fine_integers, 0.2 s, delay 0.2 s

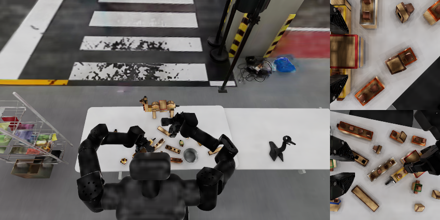R 450 -126 230, -2 27 -96, 99 12 1, 21. L 396 92 55, -3 -2 -100, -68 73 1, 75. Camera -94 -38 1429, 53 -4 -85, -4 -100 2
44956,-12571,23031,-19462,-21928,-2734,2084,39625,9232,5521,11402,-28877,92,7455

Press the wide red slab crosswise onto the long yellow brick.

44969,-12592,23038,-19463,-21932,-2734,2118,40294,9856,7059,11485,-29069,91,7566
